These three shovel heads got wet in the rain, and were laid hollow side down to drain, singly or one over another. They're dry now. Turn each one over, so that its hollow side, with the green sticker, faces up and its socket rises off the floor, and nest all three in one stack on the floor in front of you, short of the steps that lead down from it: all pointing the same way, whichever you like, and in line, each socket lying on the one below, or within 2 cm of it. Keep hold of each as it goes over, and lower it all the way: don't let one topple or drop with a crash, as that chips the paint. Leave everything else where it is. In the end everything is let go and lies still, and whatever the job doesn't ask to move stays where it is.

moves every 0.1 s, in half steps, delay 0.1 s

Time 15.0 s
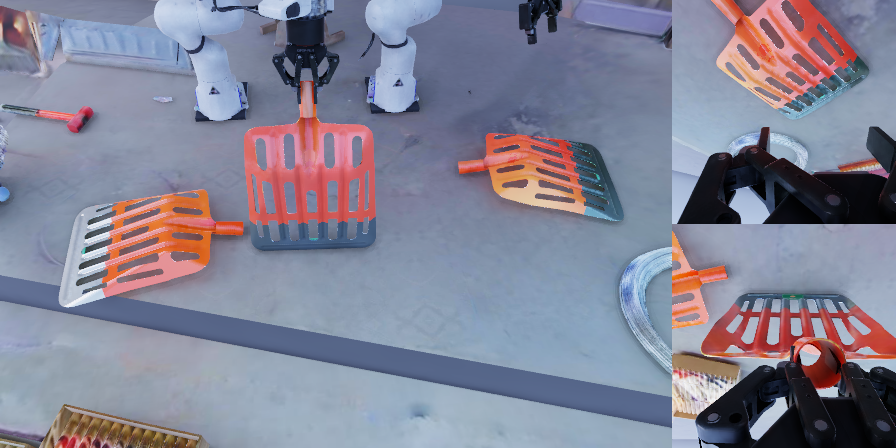C552 R487651448499597476600501502029e416592561 L639660526529589466576500565088e538603636

R521484390498494496490 L522494504500494496500
R522486380498494496490 L522494504502494496500
R521490400498494496490 L520494504502494496500
R529468418502498496490 L520494502502494496500
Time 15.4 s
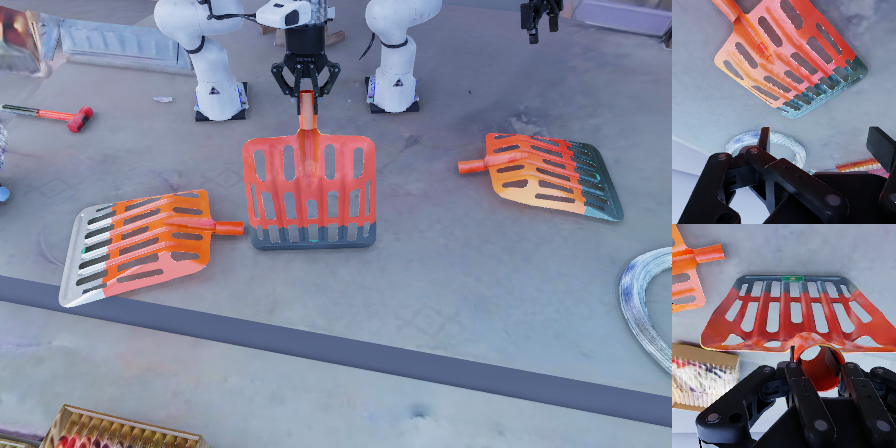C552 R488650436500597475600501502029e418596551 L640660527530589465576500565088e538603635

R539444434504502498490 L522494502502494496500
R550442477506508498490 L522494504502494496500
R558440511504514496490 L522494504502494496500
R560444539502518494490 L520496504502494496500
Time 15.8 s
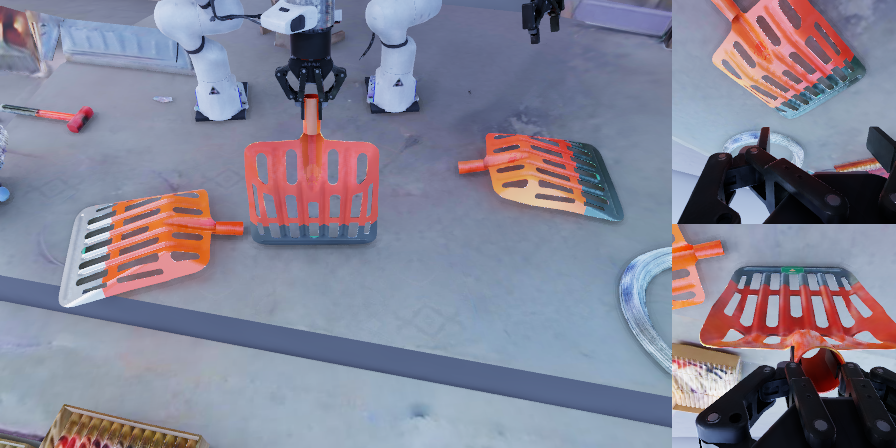C552 R492647435498598480600502499029e421600544 L641660527530589466575500566088e538603635

R542450531500514494490 L518494502500494496500
R535454540500516496490 L518494502500494496500
R529456546502518496490 L516494502500496496500
R533456560502520494490 L516496504502496496500
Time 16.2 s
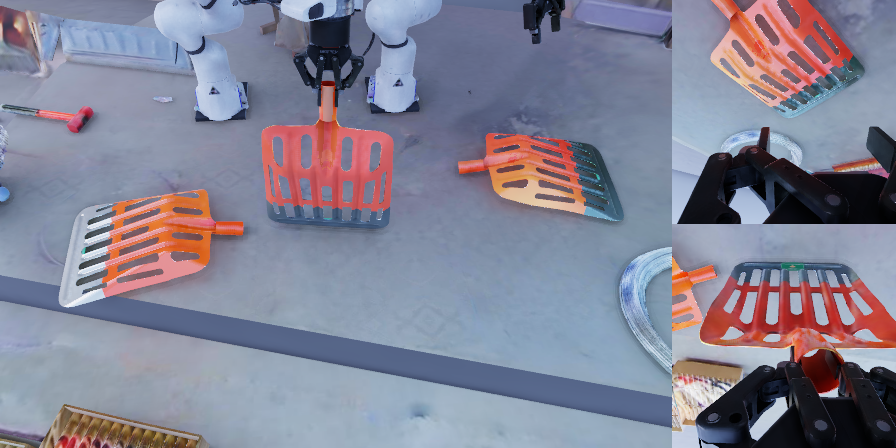C552 R499646443496598482599502489029e424600544 L642660527531589466574500567088e538602634

R525456546502514494490 L514496502
R529458556502514494490 L510496500
R531462564504516492490 L508498500
R537466576506520492490 L506498500
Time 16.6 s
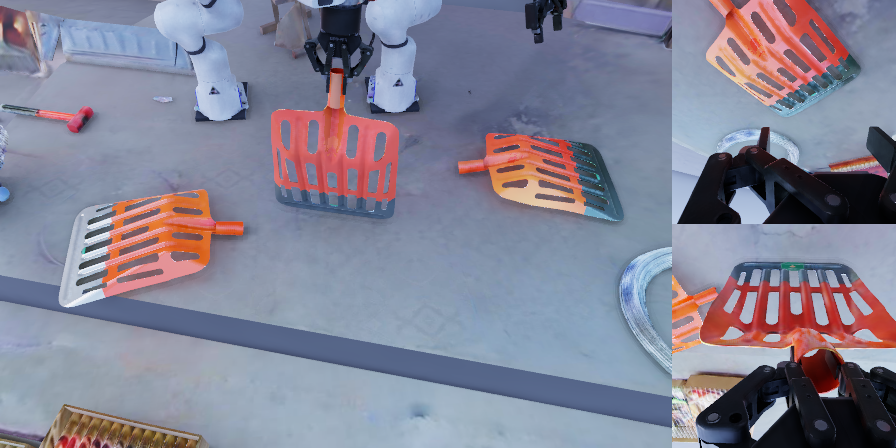C552 R504644452494599484598502480029e426599547 L643660527532589467574499567088e538602634

R529468562504514492490 L504498500
R531470566504516492490
R531472568504516492490
R533472578506520492490 L502500500
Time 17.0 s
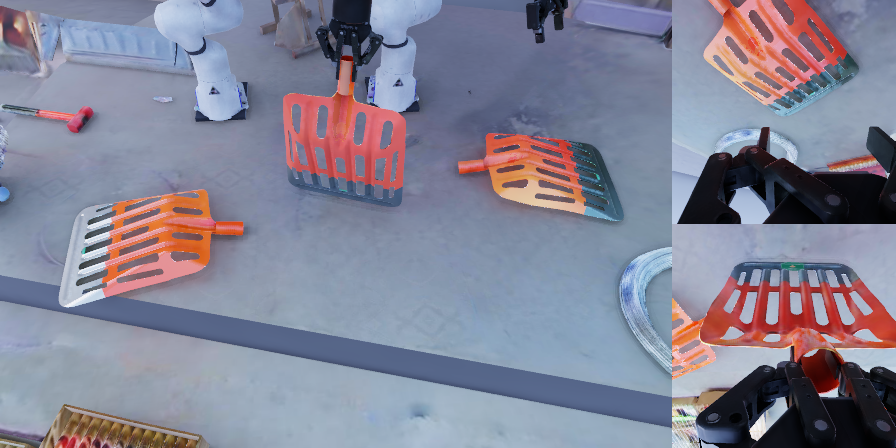C552 R509644462494599488596502471029e426598550 L644660527532589467573498568088e538602634

R525472562506514492490
R529472566506514492490
R531472570506516492490
R535472578506520490490
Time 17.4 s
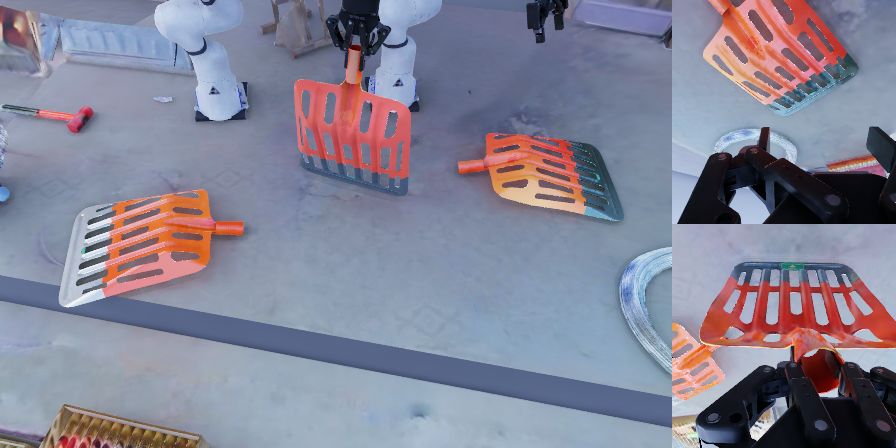C552 R514644473494599491593502462029e427597554 L644660527532589467573498568088e538602634

R529472562506514490490
R529472568506516490490
R531472570506518490490
R533474576506518490490
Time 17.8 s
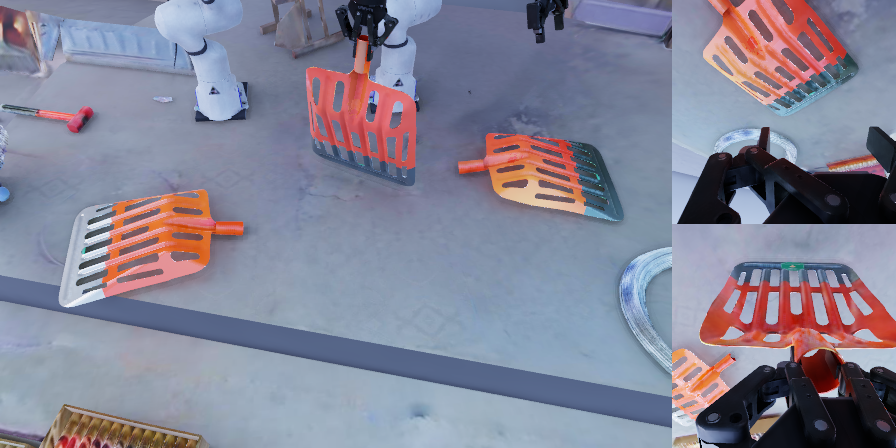C552 R519644483495600494589502454029e427596557 L644660527532589467573498568088e538602634

R529472564506514490490
R527472558506512490490
R523472548506512490490
R519472540506510490490
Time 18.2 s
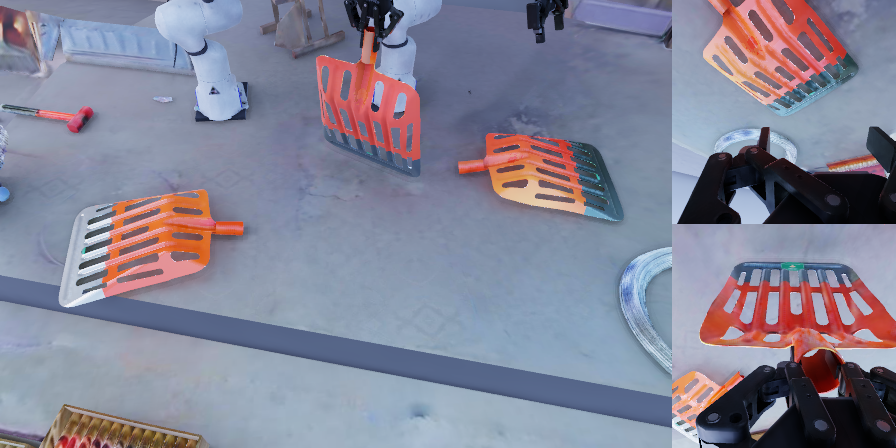C552 R523645493496600497585502447029e427595560 L644660527532589467573498568088e538602634

R520472536504508490490
R518472532504506490490
R518470526504506490490
R518470522504506490490
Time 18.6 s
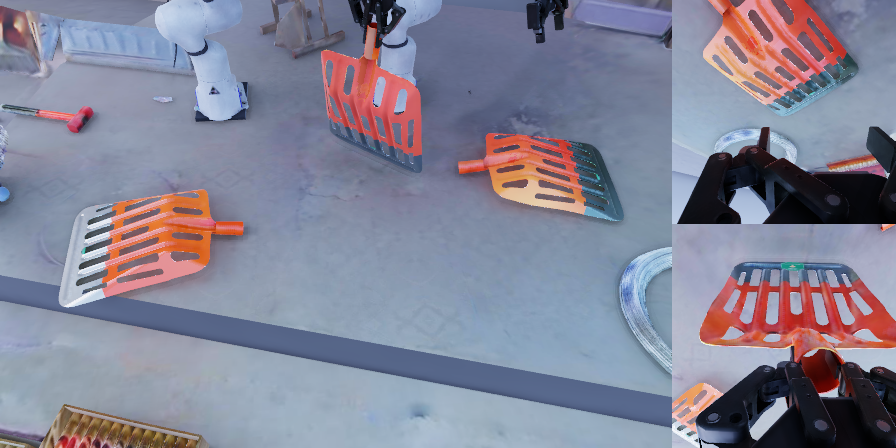C552 R525645498496600498582502443029e427594561 L644660527532589467573498568088e538602634

R518468520504504490490
R518468520502504490490
R518468522504504490490
R516468518502502490490
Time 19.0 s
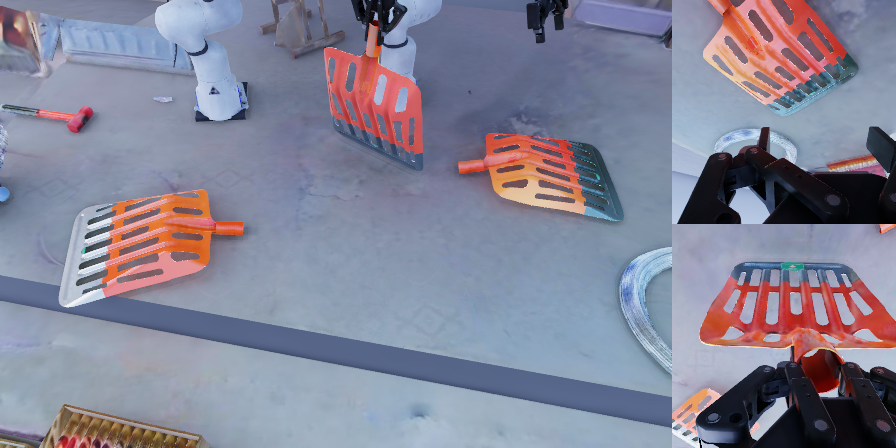C552 R526645501496600499581503441029e427594562 L644660527532589467573498568088e538602634

R512468512502500490490
R510468506502500490490
R510468502502500490490
R510468502502500490490
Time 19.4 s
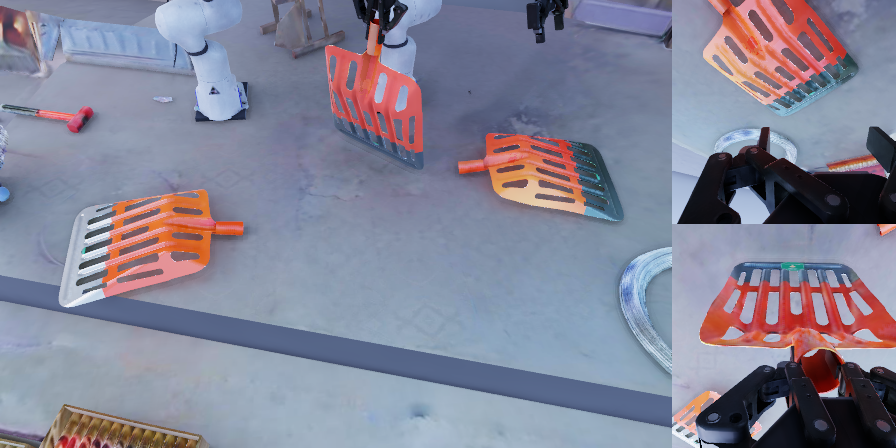C552 R526645502496600499580503441029e427594562 L644660527532589467573498568088e538602634

R510468502502500490490
R510470500502500490490
R508474496502500492490
R506484492
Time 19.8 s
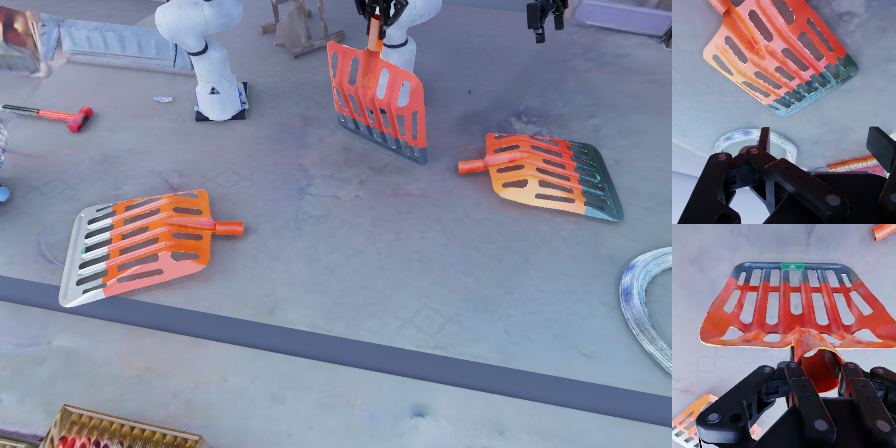C552 R527642503500600499580500440029e426594563 L644660527532589467573498568088e538602634

R504494490
R502502494
R502506496
R504506498
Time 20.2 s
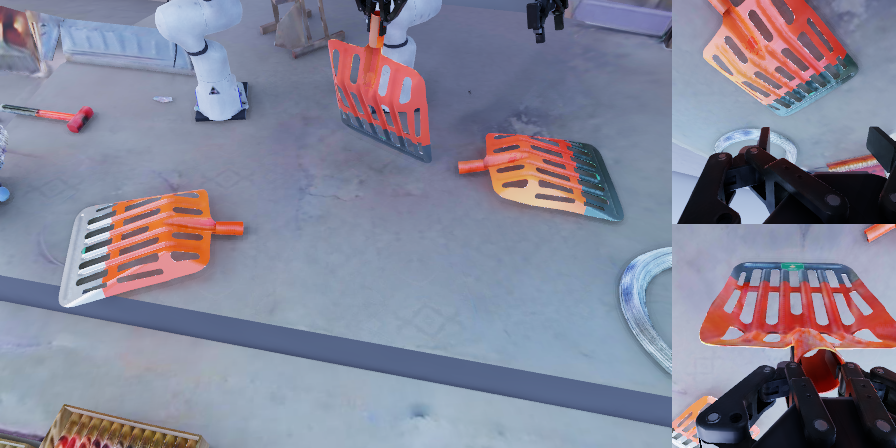C552 R527641502500600499580499440029e426594563 L644660527532589467573498568088e538602634

R506506500
R504506500
R504504500
R504500500
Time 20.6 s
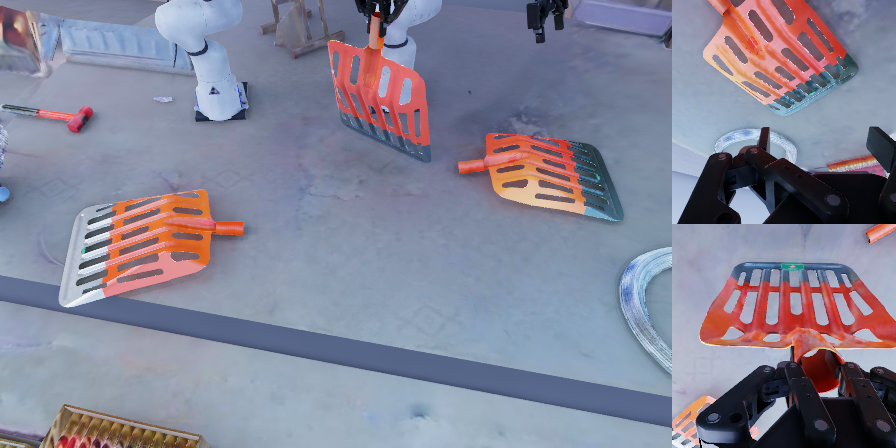C552 R527642502500600500580500440029e426594563 L644660527532589467573498568088e538602634

R504498500
R504496502
R502496502
hold
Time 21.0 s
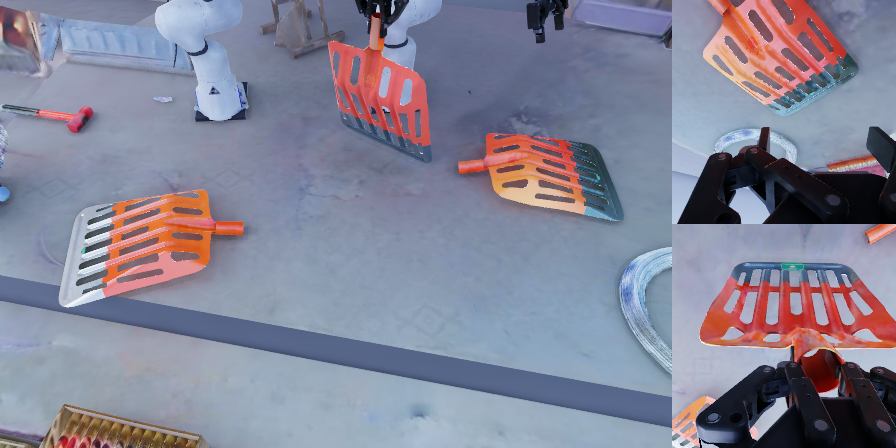C552 R527641502501600500580500440029e426594562 L644660527532589467573498568088e538602634

hold
hold
hold
hold
hold
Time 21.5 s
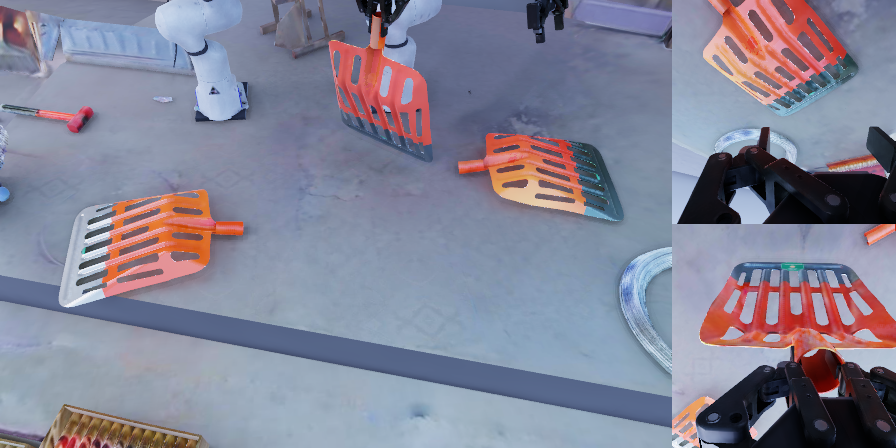C552 R527641502500600500581500441029e426594562 L644660527532589467573498568088e538602634

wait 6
R484516478
R469532458
R459540445500498500490
R453548437
R453550439
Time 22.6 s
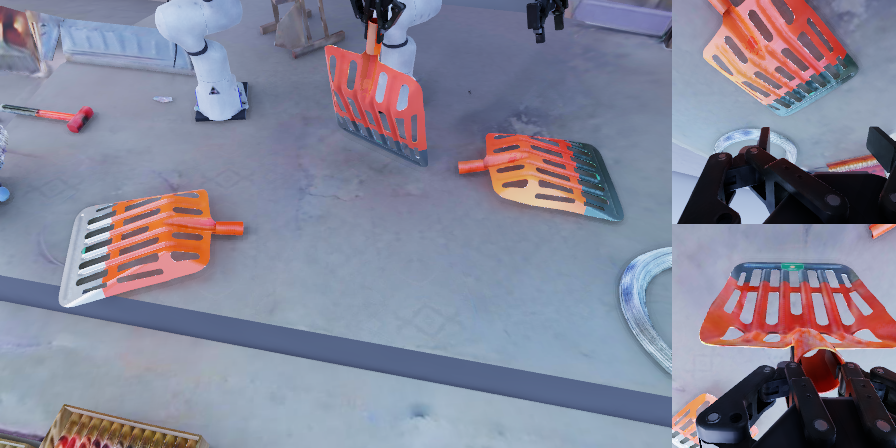C552 R523645496499600501581501441029e426594561 L644660527532589467573498568088e538602634

R461544451
R466538466498498498490
R472530476
R474526480
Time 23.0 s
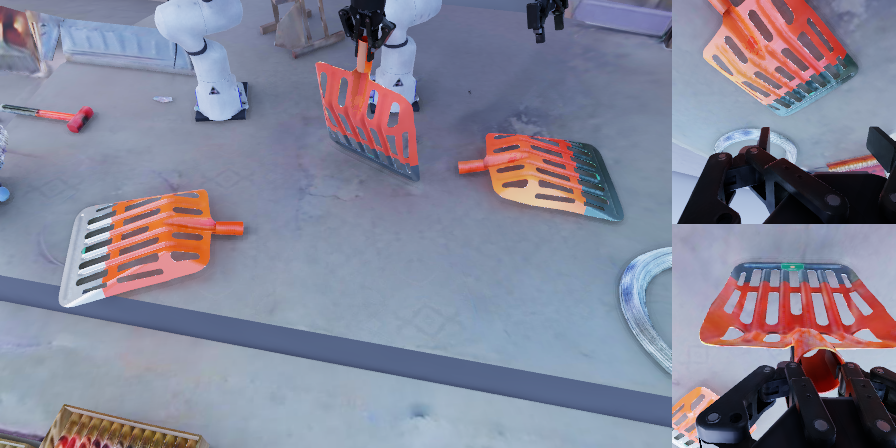C552 R519650489499600501581501441029e425594560 L644660527532589467573498568088e538602634

R470524476500496496490
R466524470
R455530453502498492490
R445534441506500492490
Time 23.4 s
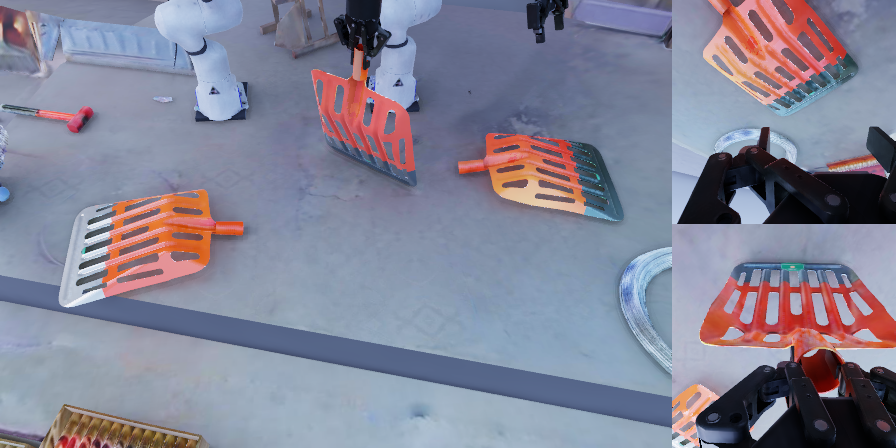C552 R516653484500600502582501442029e424594559 L644660527532589467573498568088e538602634

R449532445506500492490
R445540441506502492490
R445546437506502492490
R443554433508502492490
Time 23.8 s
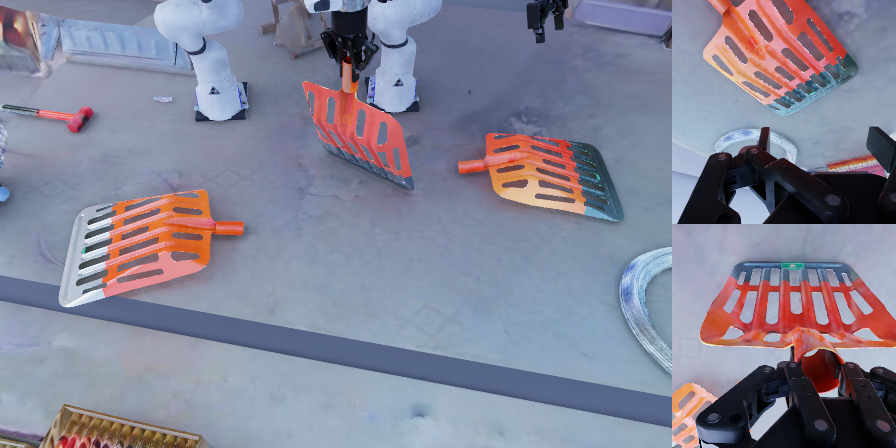C552 R508656474505600507582500442029e422595556 L644660527532589467573498568088e538602634

R455548449504500496490
R455554449506500496490
R455560449508500494490
R451568443510500494490
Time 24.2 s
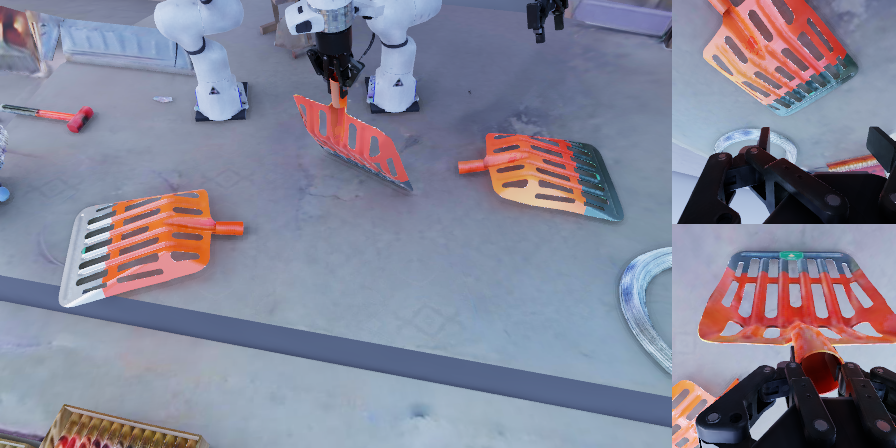C552 R503659467508599509581499441029e421596552 L644660527532589467573498568088e538602634

R461562455508498496490
R461570453508498494490
R463574456510496494490
R459582451512496494490
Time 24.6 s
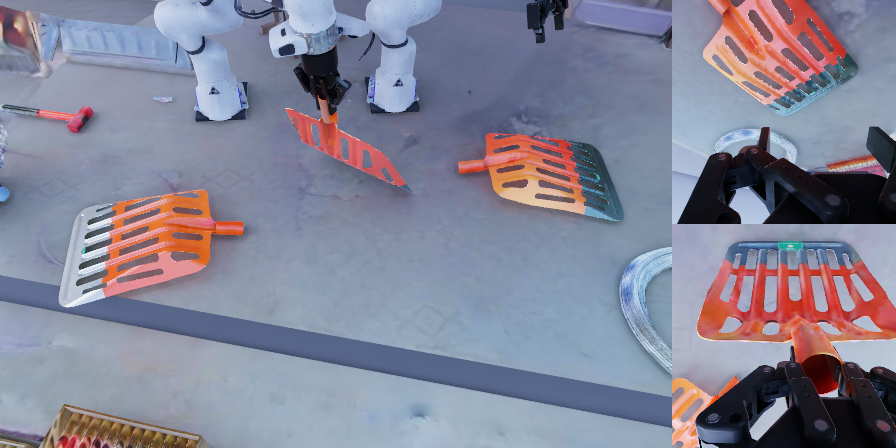C552 R497665458511599513580499440029e420598548 L644660527532589467573498568088e538602634

R466572466510496496490
R466580464512496494490
R466586464512496494490
R463594460514496492490
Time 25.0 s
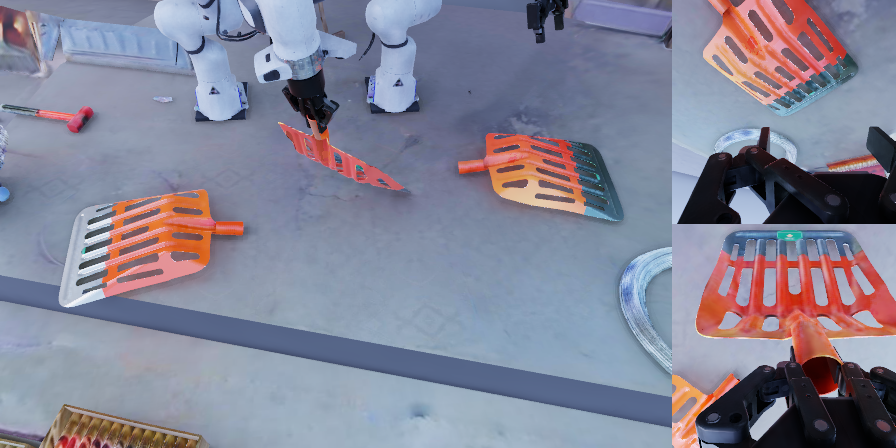C552 R491671450514598516580499440029e419601542 L644660527532589467573498568088e538602634

R472582474512496494490
R472588474512496494490
R474594476512496494490
R472602472514496494490
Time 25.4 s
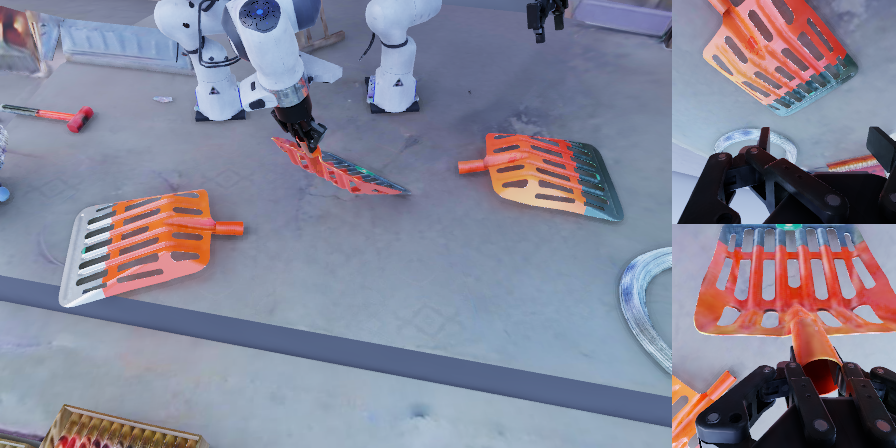C552 R485680442517596520580498440029e418605535 L644660527532589467573498568088e538602634

R480588484512496494490
R480596484514494494490
R482600486514494492490
R480608484516496492490
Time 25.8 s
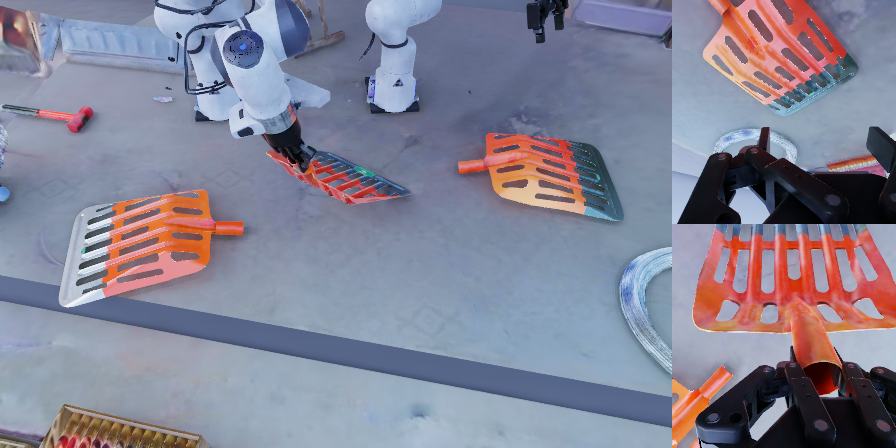C552 R481688436519595523580498440029e418609529 L644660527532589467573498568088e538602634

R486592494514496494490
R486596492514496492490
R488598492516496492490
R486606488516496490490
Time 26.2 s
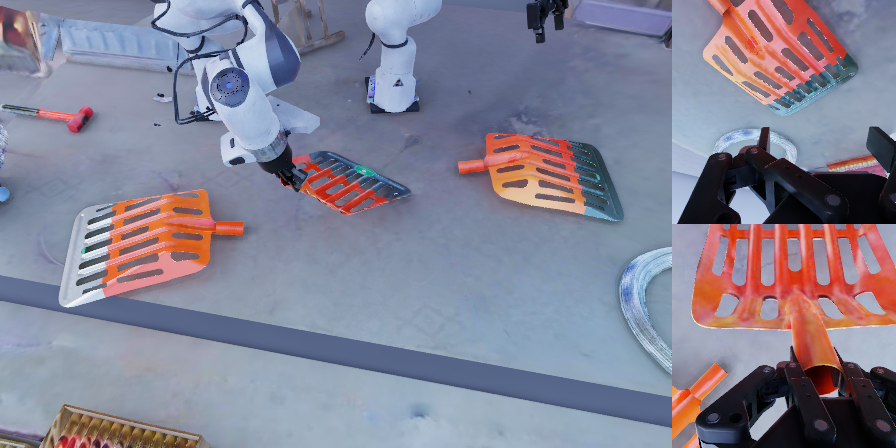C552 R477698431522594527580499440029e417616522 L644660527532589467573498568088e538602634

R492588496514496492490
R492592496516496492490
R492596498516496492490
R490604496516496490490
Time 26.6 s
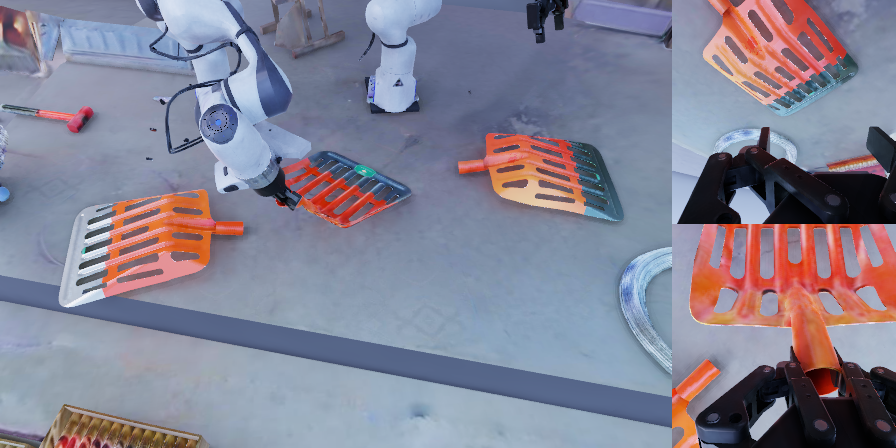C552 R474709427524592531580499440029e416623516 L644660527532589467573498568088e538602634

R494586504514496492490
R496584506514496492490
R498578508512496494490
R500572510510498496490
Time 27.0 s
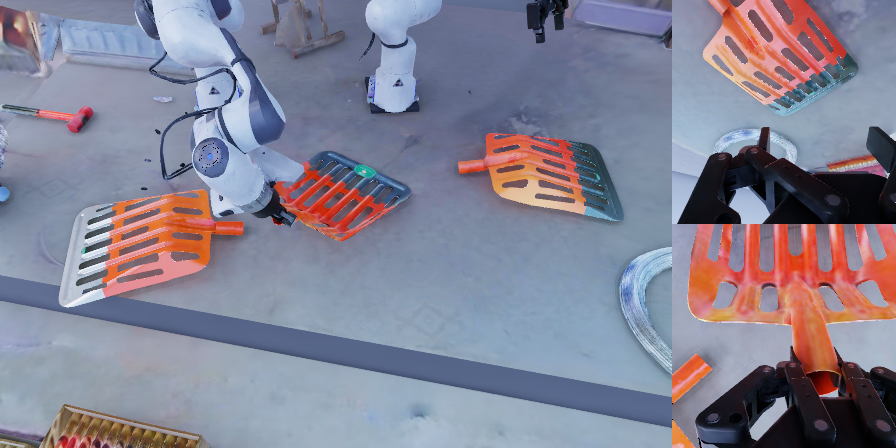C552 R471720423527590535580499440029e416632511 L644660527532589467573498568088e538602634

R502564514510498496490
R504558516508498498490
R504554518508498498490
R506550520508498498490
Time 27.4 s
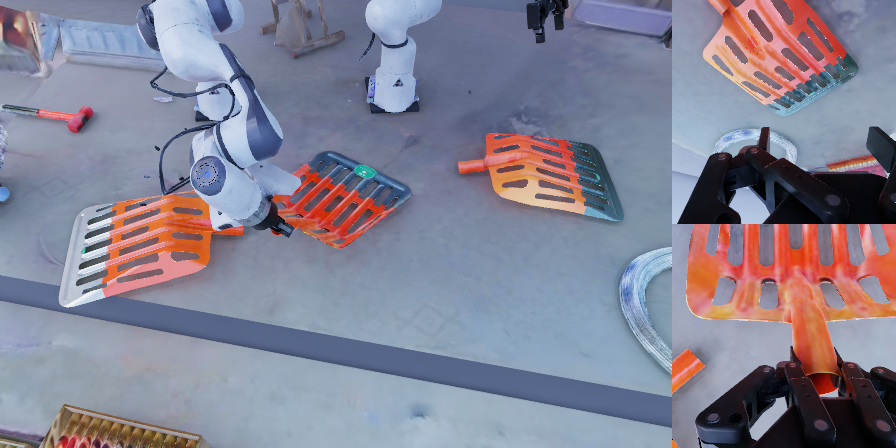C552 R471725422528589535580499440029e416636509 L644660527532589467573498568088e538602634

R506546520506498498490
R506546520506498498490
R506544520506498498490
R506546520506498500490
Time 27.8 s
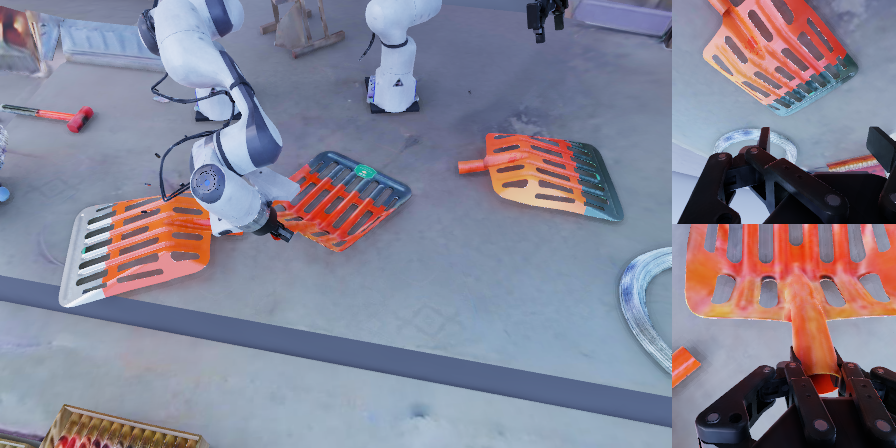C552 R470728421528589536580499440029e416638508 L644660527532589467573498568088e538602634

R506544520506498500490
R506540522506498500490
R506534522
R508530524
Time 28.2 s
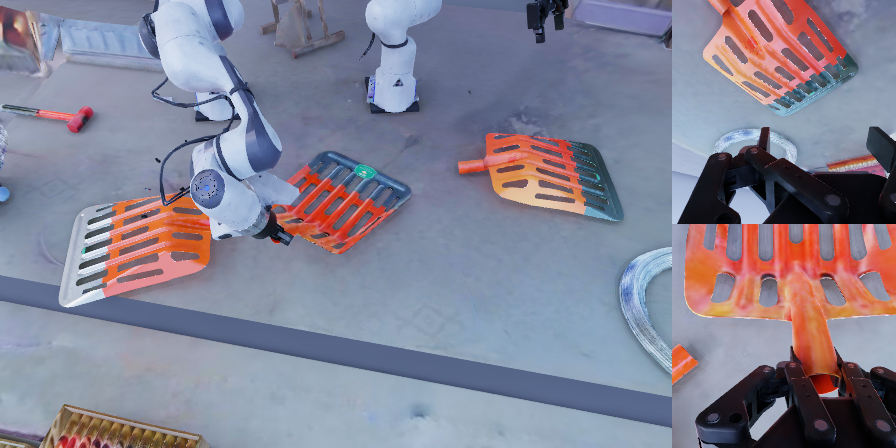C552 R470730421528589536580499440029e416640507 L644660527532589467573498568088e538602634

R508528524
R508526524
R508526524
R508526524
R506520522
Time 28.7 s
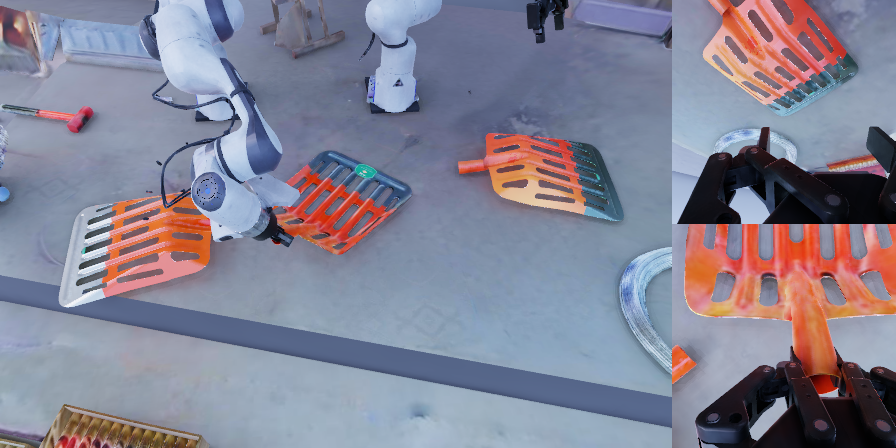C552 R470732421528588537580499440029e416640507 L644660527532589467573498568088e538602634

R502510518
R502508516
R502508516
R504508510502498500537
R506506502502498500537
